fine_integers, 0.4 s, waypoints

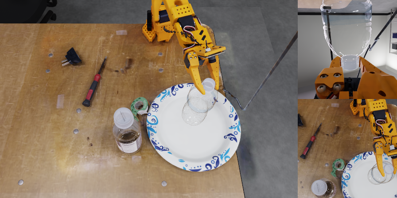R 306 90 184, 93 30 -19, -30 95 6, 24. Camera 545 -36 601, -45 0 -89, 0 100 0
30644,9034,18414,-2211,17543,2744,2390

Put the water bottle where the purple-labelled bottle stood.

30443,8234,21614,-2047,17400,2642,0
